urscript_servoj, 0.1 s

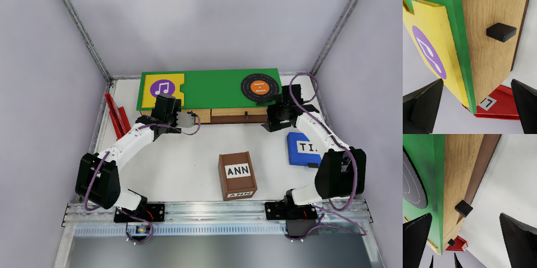R joints 5 82 62 -31 -5 82, 377 -219 150, 59 15 -79, -77 -21 -61, 91. L joints -25 82 58 -21 -13 76, 386 205 164, 72 -10 -69, -69 6 -73, 91. Camera -178 35 956, 50 1 -87, -1 -100 -2
servoj([0.0953, 1.4380, 1.0757, -0.5335, -0.0849, 1.4341]) # right
rq_move(1) # right
servoj([-0.4304, 1.4246, 1.0187, -0.3628, -0.2257, 1.3346]) # left
rq_move(2) # left

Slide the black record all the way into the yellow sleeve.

servoj([0.0464, 1.4914, 1.0691, -0.3307, -0.0644, 1.4950]) # right
rq_move(0) # right
servoj([-0.4422, 1.5028, 1.1119, -0.4081, -0.3270, 1.2739]) # left
rq_move(0) # left
